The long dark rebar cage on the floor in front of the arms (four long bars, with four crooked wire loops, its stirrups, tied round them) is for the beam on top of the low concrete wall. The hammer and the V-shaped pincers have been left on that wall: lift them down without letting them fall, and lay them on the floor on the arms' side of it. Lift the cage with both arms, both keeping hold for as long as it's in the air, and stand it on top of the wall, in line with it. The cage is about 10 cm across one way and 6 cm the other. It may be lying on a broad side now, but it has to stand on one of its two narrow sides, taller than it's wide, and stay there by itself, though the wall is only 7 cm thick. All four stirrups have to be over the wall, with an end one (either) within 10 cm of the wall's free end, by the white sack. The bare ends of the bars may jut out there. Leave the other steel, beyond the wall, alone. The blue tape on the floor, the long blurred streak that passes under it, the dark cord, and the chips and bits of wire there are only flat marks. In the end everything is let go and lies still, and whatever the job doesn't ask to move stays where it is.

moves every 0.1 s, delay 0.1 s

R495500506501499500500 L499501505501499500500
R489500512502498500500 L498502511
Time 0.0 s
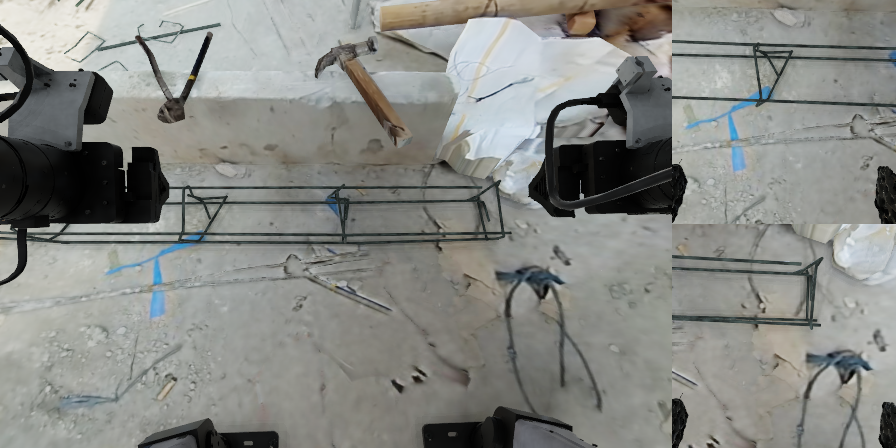C563 R571583304498589545600501504094 L443579301499587549600500502094

R481500523504496501500 L496503521504497500495
R474501531506496502500 L494503531506496501495
R475500533507497502500 L494502534507495501500
R475499536508497502494 L494500537508495501500
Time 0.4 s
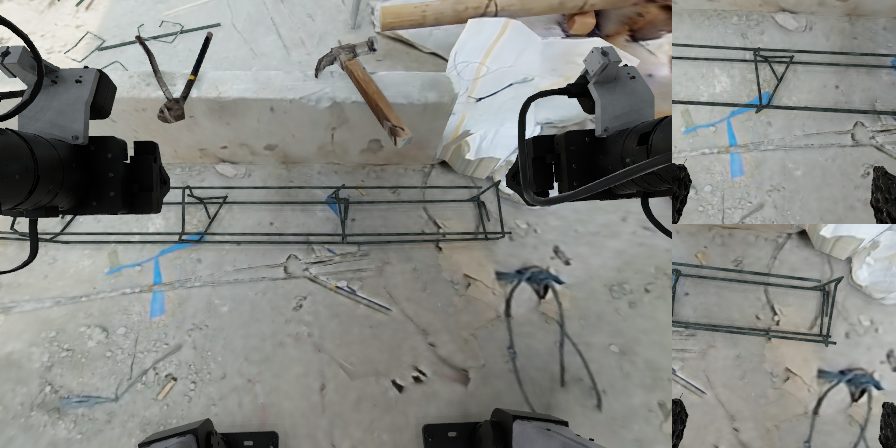C563 R564583310493588547599501511094 L443581305499587550600499503090

R475499537508498502494 L493499538509495502500
R473499540509497502500 L492499539509494502500
R482498530507499501500 L493498530508495502500
R482496530508499502500 L493498531508495502493
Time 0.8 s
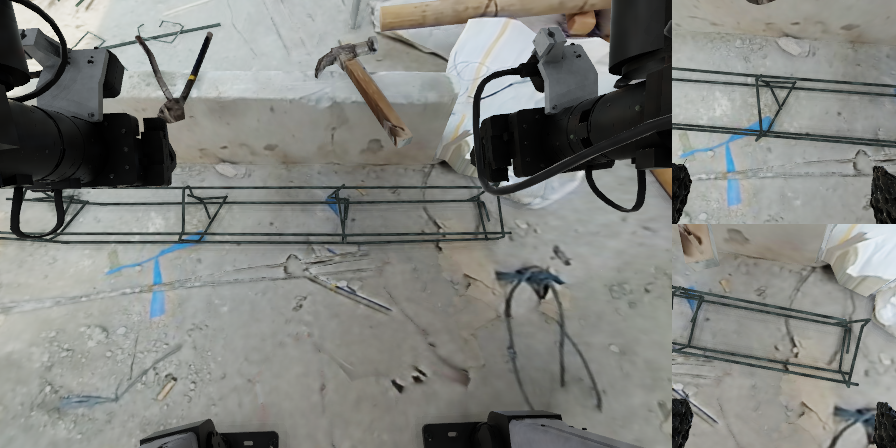C563 R555585320489585551598502518089 L442583314497584554600499507090

R480494532509499502500 L493498532508495502493
R473494538510497502500 L492499538509494502500
R480494531508498502500 L494499530507495502500
R480491533509498502493 L493498531508495502500
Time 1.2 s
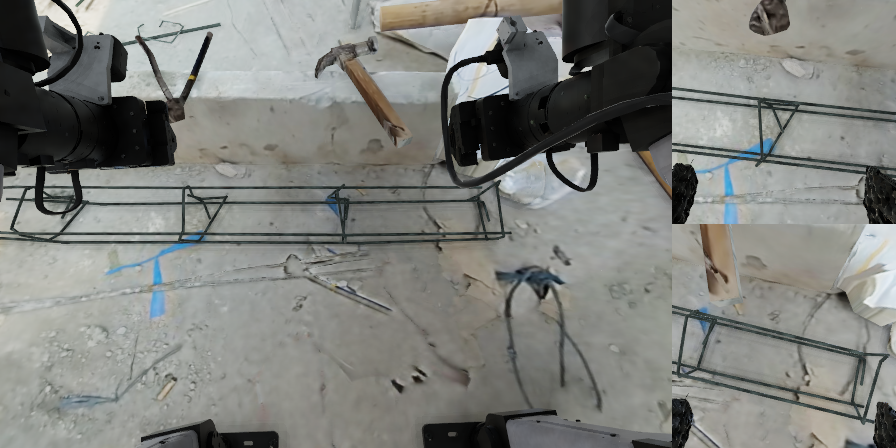C563 R548586328485583554597503523089 L440584322495582557600499510083

R478486535511498502493 L493497532509495502500
R471485541512496503500 L492499538509494502500
R478487532510498502500 L494499530507495502500
R479488533510498503500 L494499530507495502493
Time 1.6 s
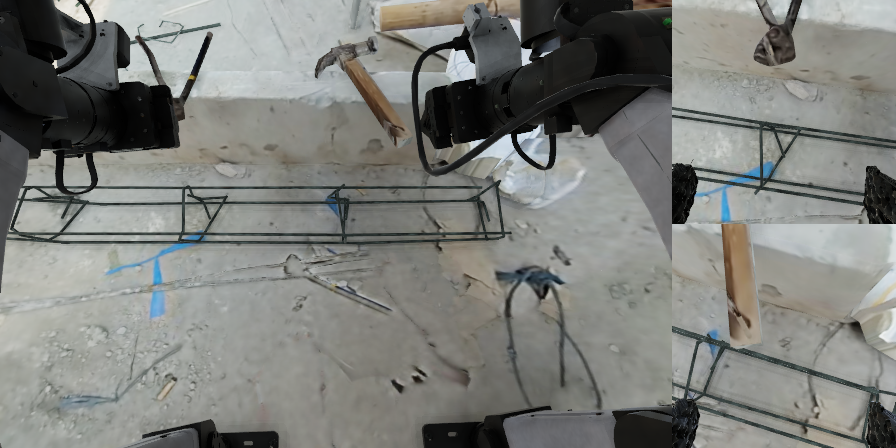C563 R540587336481580557596502528083 L439585330493579561599499513083

R476486534511497503500 L493496530509495502493
R470485541512496503500 L493497535509495502500
R476486532510497503500 L494497529508496502500
R477489533510497503494 L495501526507496502500
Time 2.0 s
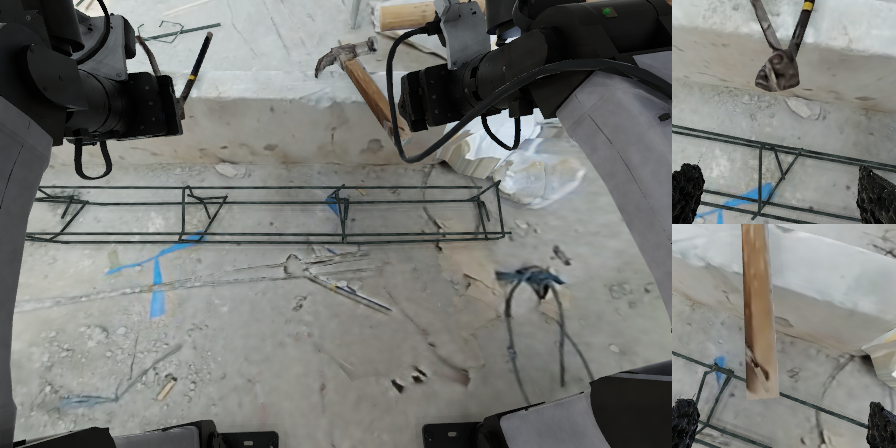C563 R533588345478576560594501533083 L438587336490577563599499516077

R476490534510497503494 L495501525507497502500
R473489537511496504500 L495503524506497502500
R474498537510496503500 L495511525505497502500
R479502534508497503500 L495514524504498501500
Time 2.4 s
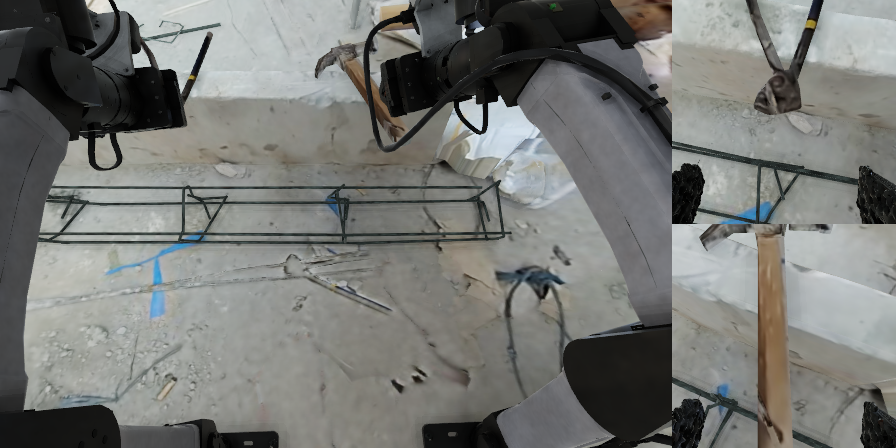C563 R527589353475573563593501536077 L437589341489575565598499517077

R483501530508498503500 L496512521504498501500
R485500526507499502500 L496508521504498501500
R487498522507499502500 L496506518504498501500
R488498519506499502500 L496505517504498502500
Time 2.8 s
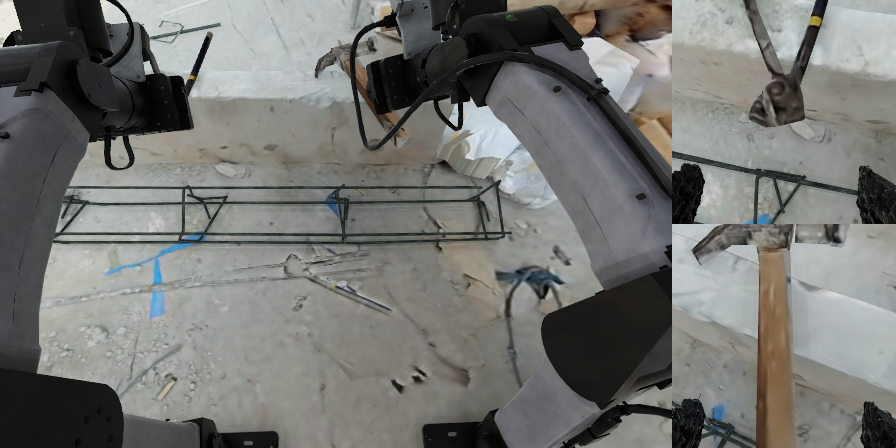C563 R524594360474572564593501538077 L436594345489575565598499518077

R491498518506500502500 L497505515504498502500
R492498517505500502500 L497504514504498501500
R492497514505500502500 L497503513504498501500
R492499513504500502500 L497502513503498501500
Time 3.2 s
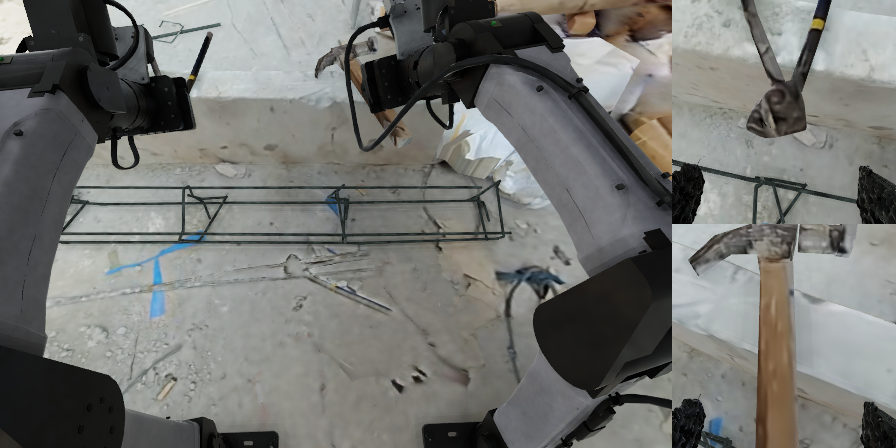C563 R522596363473571565592500538077 L436597347489575565598499518077

R492499513504500502500 L497503512503498501500
R492501513503500502500 L497503512503498501500
R493502512503500502500 L497501511503498501500
R493500510503500502500 L497501510503498501500
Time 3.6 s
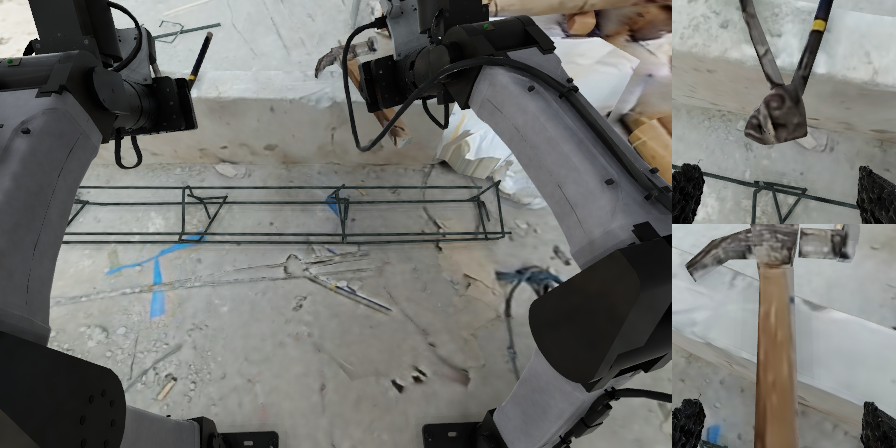C563 R521598365473570566592500538077 L435598349489575566598499518077

R494496509503500502500 L498500509503498501500
R494496507503500502500 L498500508503498501500
R495497507 L498500508503498501500
R495497507 L498500508502498501500
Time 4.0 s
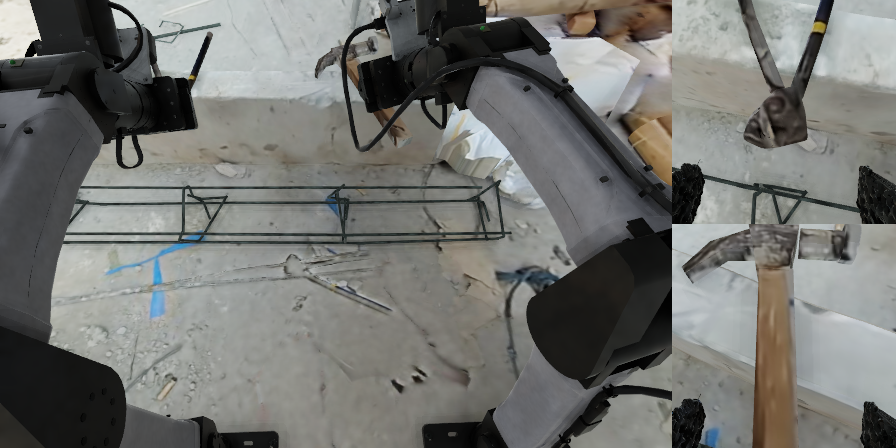C563 R521598365473570566592500538077 L435598349489574566598499518077

R495497507 L498499508502498501500
R495498506 L498498508503499501500
R495498506 L498498508503499501500
R495498506 L498497507503498501500
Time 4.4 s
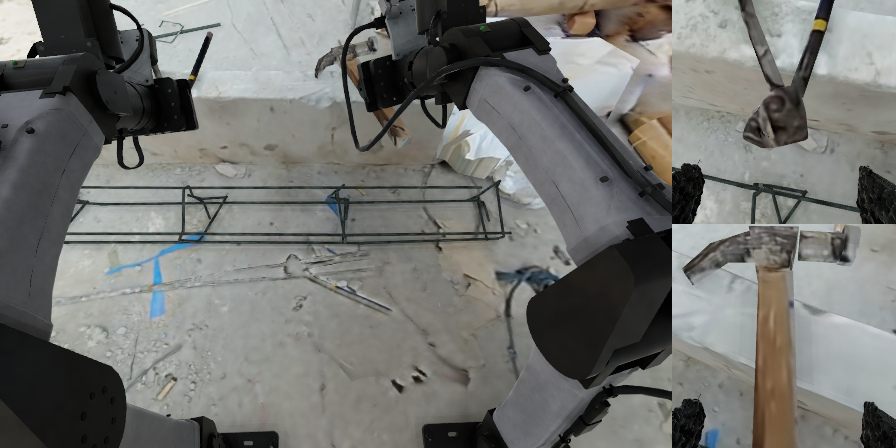C563 R521598366472569567592500538077 L435599349489575566598499518077

R495498506 L498497507503499501500
R495498506 L498497507503499501500
R496499505 L498497507503498501500
R496499505 L498497507503498501500
R497499505 L498497507503499501500
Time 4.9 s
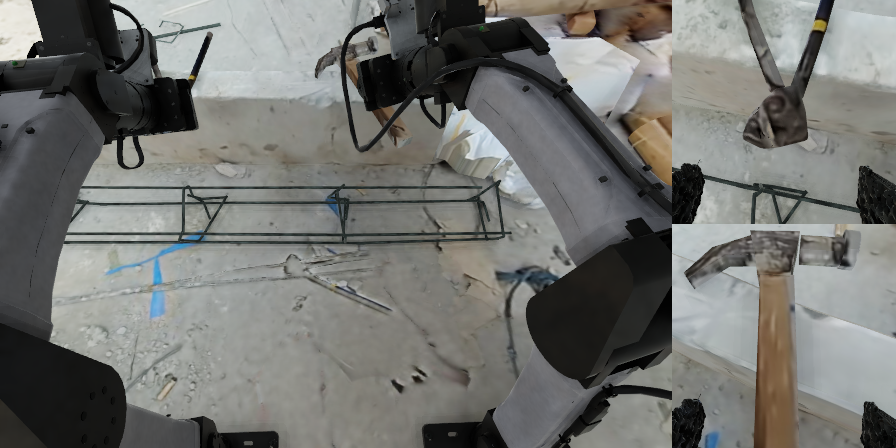C563 R521598366472569567592500538077 L435599349489575566598499518077

R497499505 L498497507503499501500
R497499505 L498497507503499501500
R497499505 L498497507503498501500
R497499505 L498497507503499501500
R497498504 L498498507
R497498504 L498499506
R497498504 L498499505
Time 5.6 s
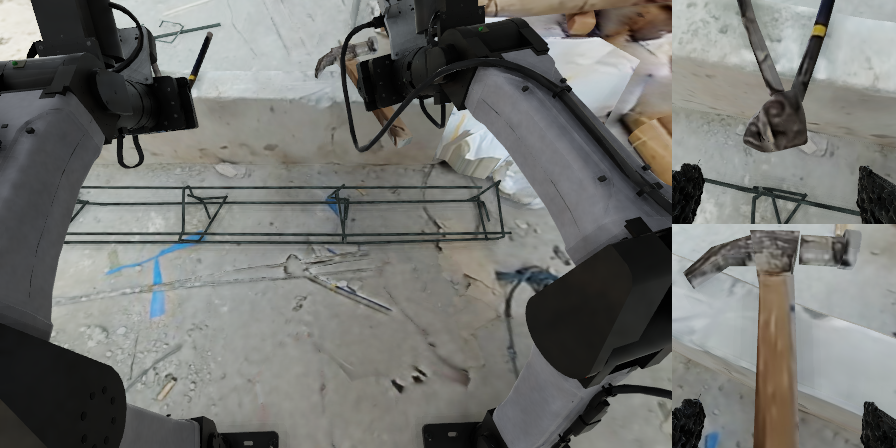C563 R521598366472569567592500538077 L435599350489574566598499518077

R497498504 L498499505
R497498504 L498500505
R497499504 L498500505
R498498503 L498500505
R499498503 L498500505
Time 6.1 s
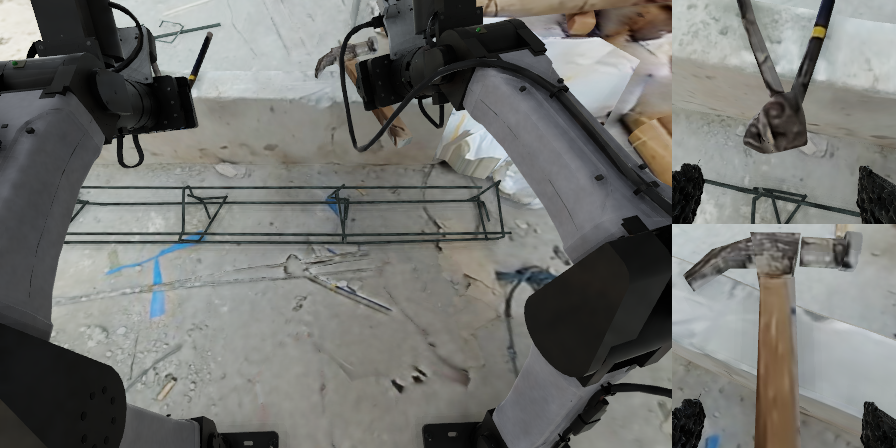C563 R520598367472569567592500538077 L435598350489574567598499518077

R499497502 L498500505
R499496502 L499500504
R499496502 L499500503
R499496502 L498500503
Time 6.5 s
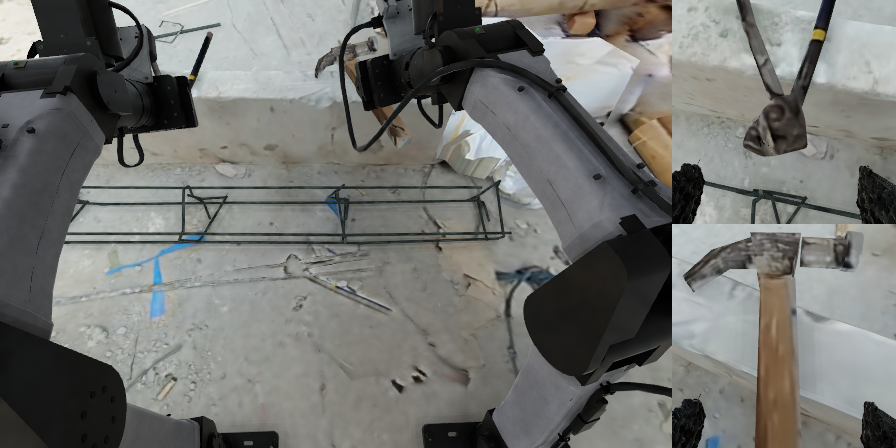C563 R520598367472569567592500538077 L435598350488573567598499518077

R499496501 L499500503
R499495501 L499500503
R500495501 L499500503
R500495501 L499500503
R500495501 L499500503
R500495501 L499500503
R500495501 L499501502
R500496501
R500495501
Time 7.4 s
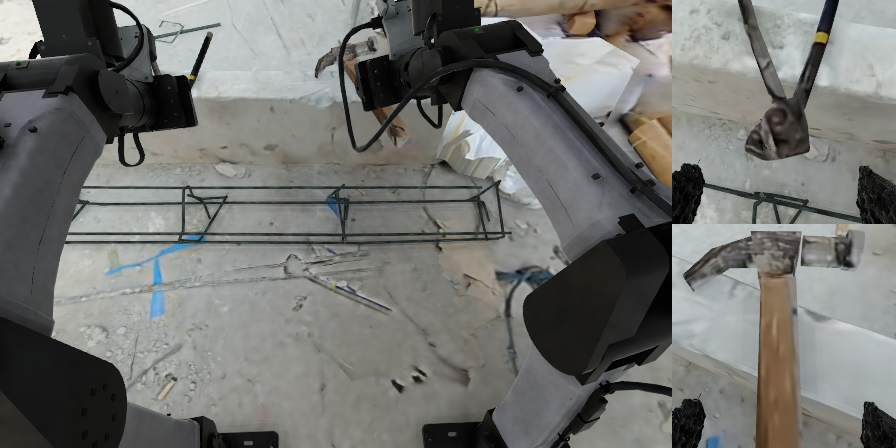C563 R520598367472569567592500538077 L435598351488573567598500518077

R500496501
R500496501
R497500506501499500500 L499505505
R495505510 L497511509
R492511516501498500493 L496518514499501500500
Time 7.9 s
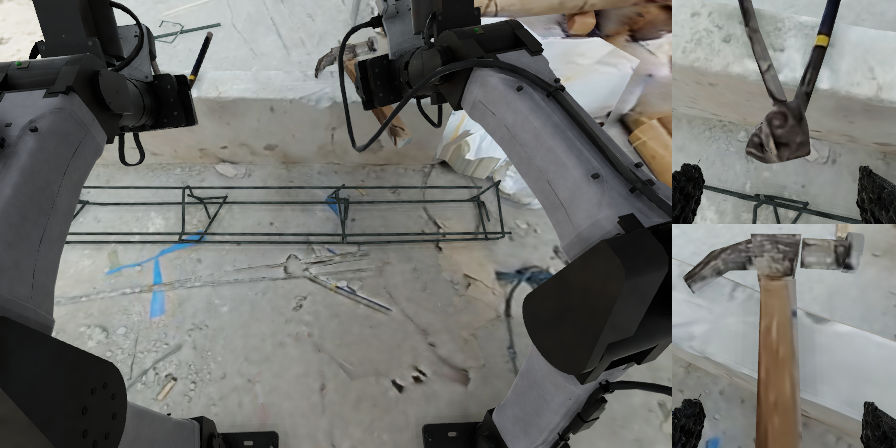C563 R520598368472568568592500538077 L434599352487573568598500519077

R491516516500498500493 L495520516
R491515515 L495517515
R492511512501498500487 L495511513501502501492
R493506510501498500488 L496506511502502501492
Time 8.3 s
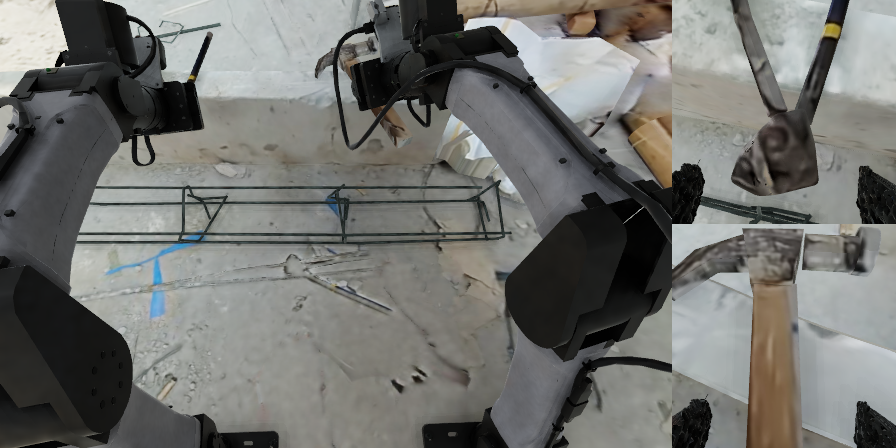C563 R518604372472569567592501539068 L434606356488574566598500519075

R494503509502498500494 L497505510
R495502508 L498505509
R496503506 L498505506
R495504506501498500494 L498505506
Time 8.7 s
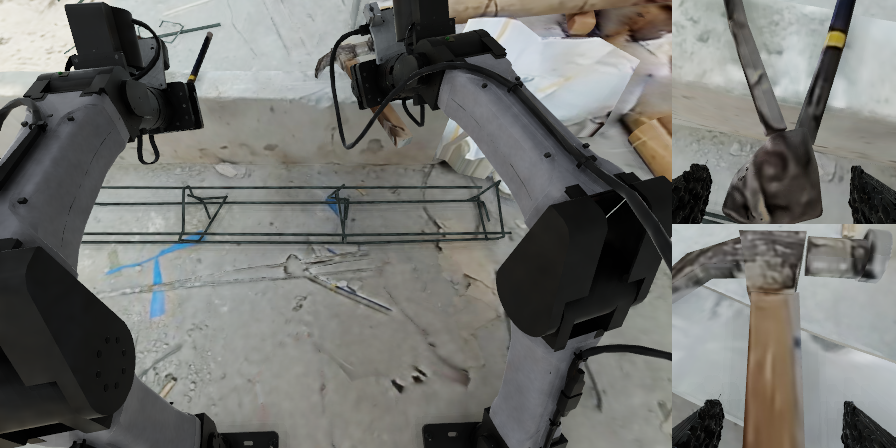C563 R517606375472569567592500539059 L433608359488573567598499519070

R495505506501498500494 L498505506
R495505506 L498507506
R496503504 L498505504
R496501503 L499502503
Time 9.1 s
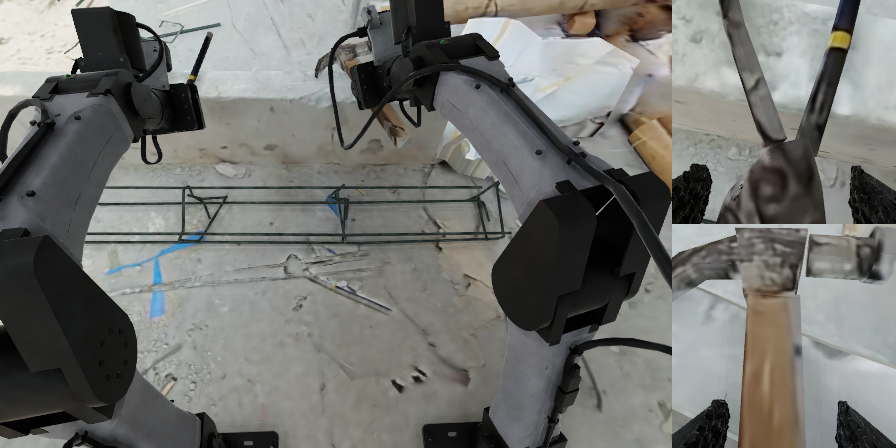C563 R516608376471568567592500539054 L433610360488573567598499519070

R497500501500498500460 L499500501500502501460
R497500501500498500460 L499500501500502500460
R497501501500498500467 L498500500500502500460
R500501501500499499475 L500500501500502500460
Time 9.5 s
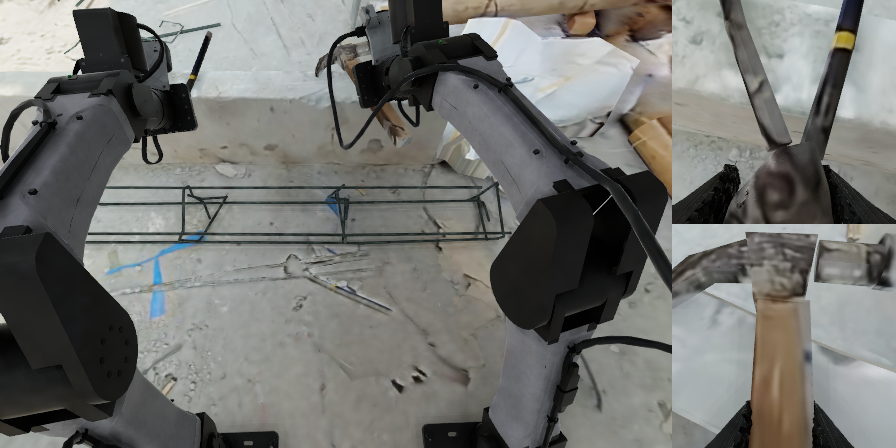C563 R515608376470568567592501540026 L433611361487573567598500519042

R500501501500499499475 L500500501500502500460
R500501502500499499475 L500500501500502500460
hold
hold
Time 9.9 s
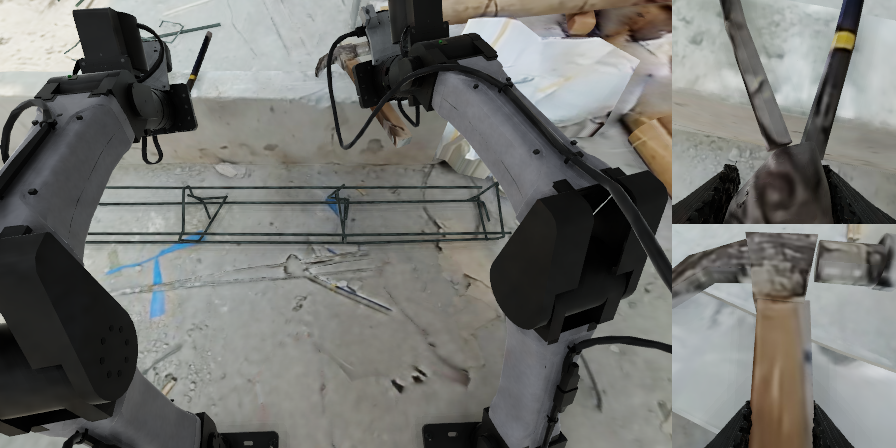C563 R515608376470568567592501540026 L433611361487573567598500519042

hold
hold
hold
hold
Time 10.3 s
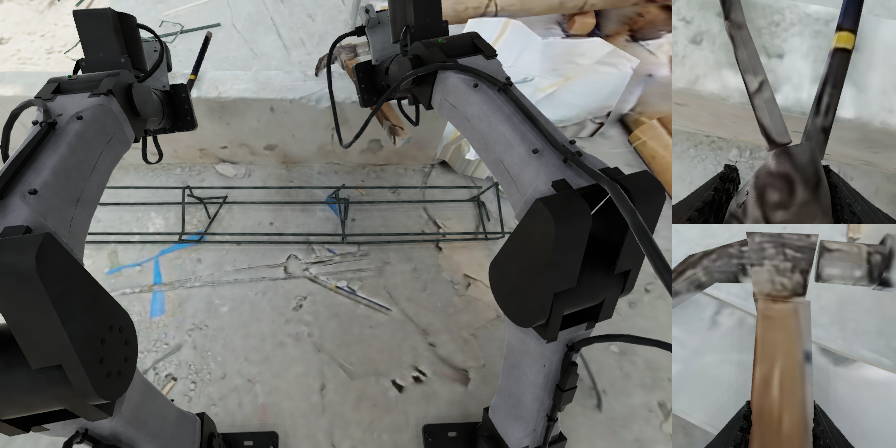C563 R515608377470568567592501540026 L433611361487573567598500519042

hold
R499486504505499501490 L499493503503501501490
R498471507510499502490 L499485506506501501490
R497458509514499504490 L498479508508501501490
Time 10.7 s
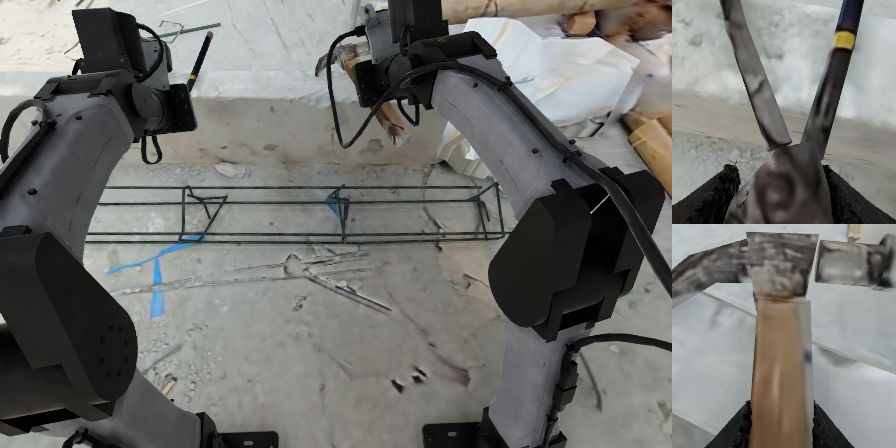C563 R515608377470568567592501540026 L433611361487573567598500518042

R496449510517499505490 L498475509510501501490
R496440511519499506490 L498470510511500502490
R496440511519499506490 L498470510511500502490
R496441511519499506490 L498470510511500501490
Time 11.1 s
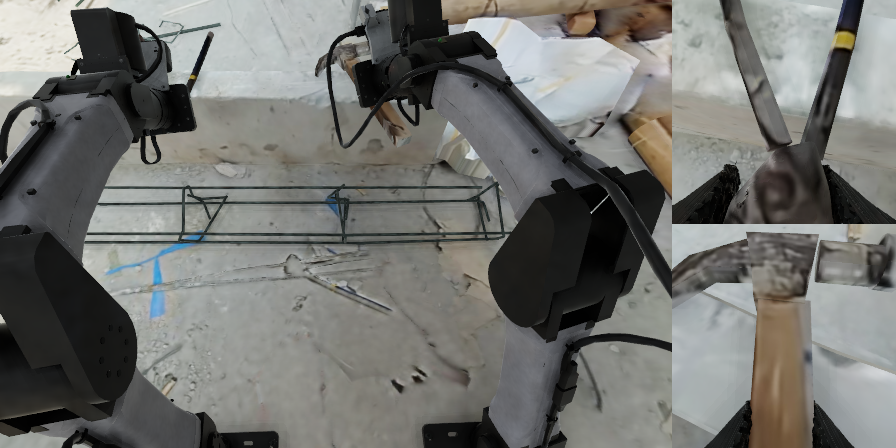C563 R515608377470568567592501540026 L432611361488573567599501517042

R495441511519499506490 L498470510511500501490
R495441511519499506490 L499470510511500501490
R495441511519499506490 L498470510511500501490
R496440511519499506490 L498471510511500501490
R496441511519499506490 L498471510511500501490
R496443510518499505490 L499471510511500501490
R496444509518499505490 L498470510511500501490
R496444509517499505490 L498471510511500501490
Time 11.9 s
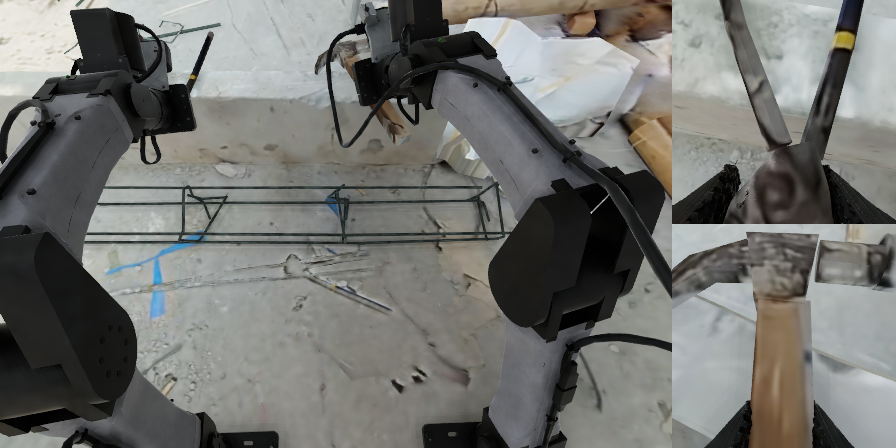C563 R515607377470567568592501540026 L432611361488573567599501517042

R497444509517499505490 L499470510511500501490
R497444509517499505490 L498470510511500501490
R496444509517499506490 L498471510511500502490
R496445508517500506490 L499471510511500502490
R496445508517500506490 L498471510511500501490
R497445508517500506490 L498471510511499501490
R497443506516499505490 L498466508511499501490
R497440503515499505490 L498461506510498501490
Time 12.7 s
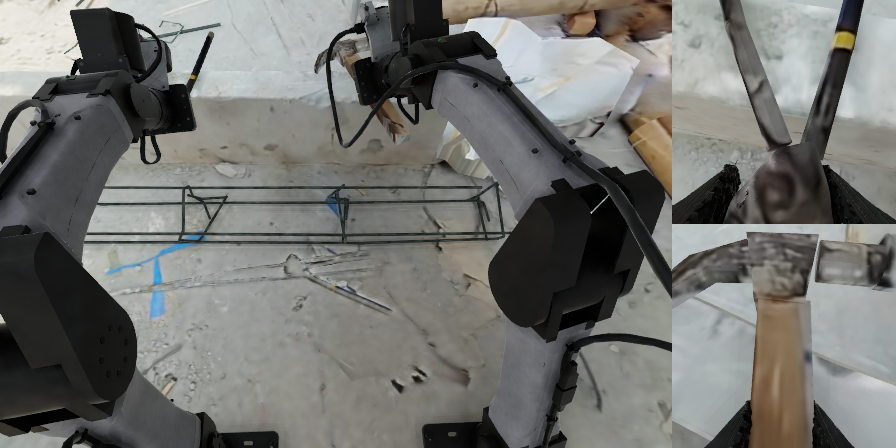C563 R515607378470567568591500540026 L432610361488573567599501517042

R497435492513497504490 L496453495509495501490
R496430482512495504490 L494445484508492501490
R495432467511492504490 L491443473508487500490
R495431470512493504490 L491444475509487501490
R495433477514494505490 L492446480510489501490
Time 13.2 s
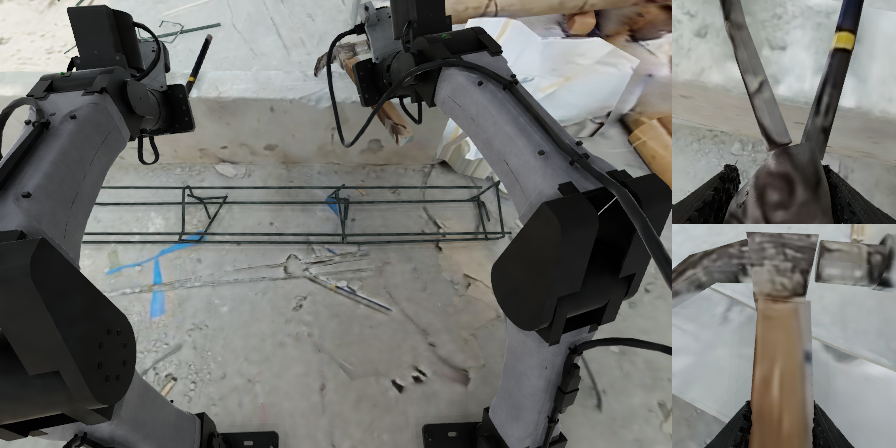C563 R515605374469569566590500543026 L432609358487575565598500519042

R493439472513492505490 L490447477512486502490
R494450469511491504490 L490451475511485502490
R493458459510488504490 L488453468511480502490
R491458454511485504490 L487452466513478502490
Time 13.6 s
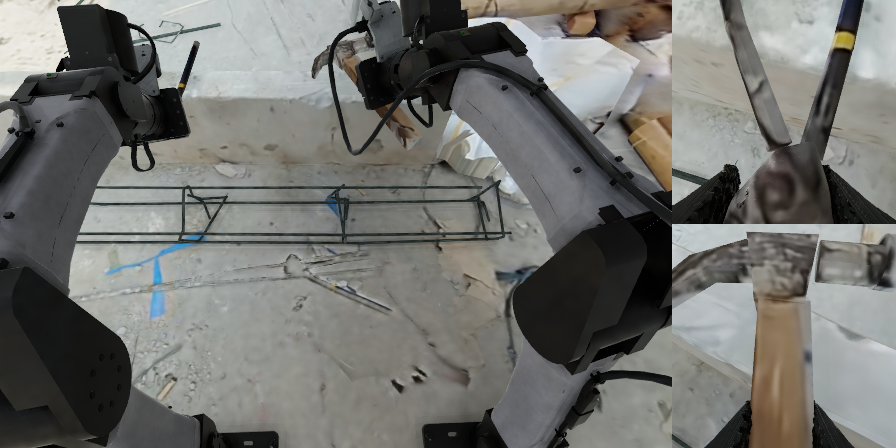C563 R515600367465568564588500548026 L431608352482577562596501527042

R490458452512483504490 L487453467513477503490
R488456453513482505490 L486455466513476503490
R488457453513481506490 L487458467513475503490
R488460454513481506490 L488461467513476503490
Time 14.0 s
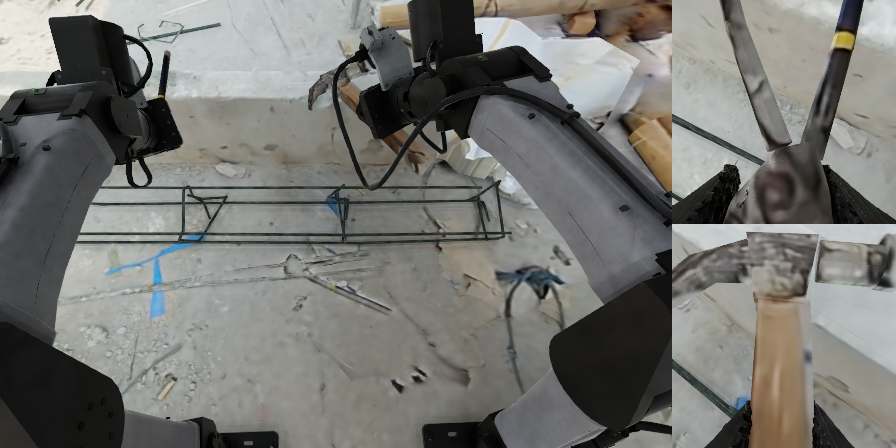C563 R514601352458571557581501559026 L428606343471577558590502543042

R488464453512480506490 L488462465512476504490
R487467452512480506490 L487462465512475504490
R487470451511480506490 L487462465512475505490
R487475450510480506490 L486464463512474505490
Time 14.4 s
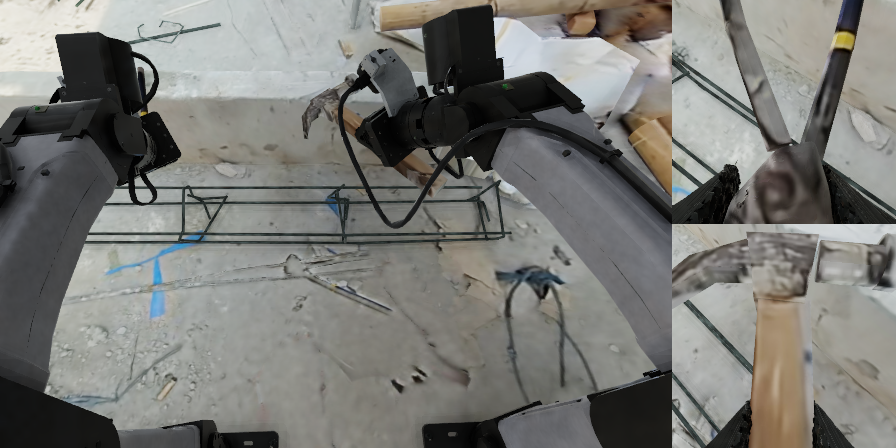C563 R513600340449570551571500570026 L426607334462577551582502558042

R487479449509480506490 L486466461512474505490
R489483450508481506490 L485468461511474505490
R489491451507482505490 L485472459511474506490
R489497451506483505490 L485477458510474507490
